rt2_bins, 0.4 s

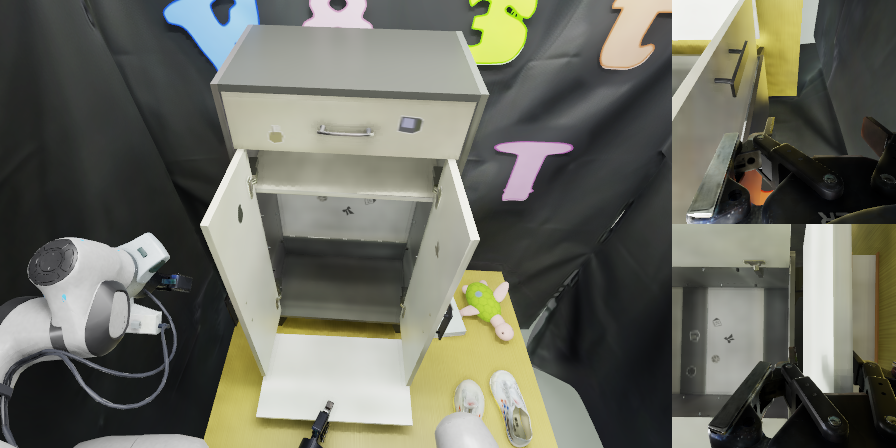R 277 -16 92, 93 -37 3, 3 -2 -100, 51. L 347 360 653, 48 0 -88, 0 100 0, 87. Camera -111 -54 1354, 69 4 -72, 6 -100 0

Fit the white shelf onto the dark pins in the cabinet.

0 141 127 128 128 127 128 107 128 128 128 128 128 128 2
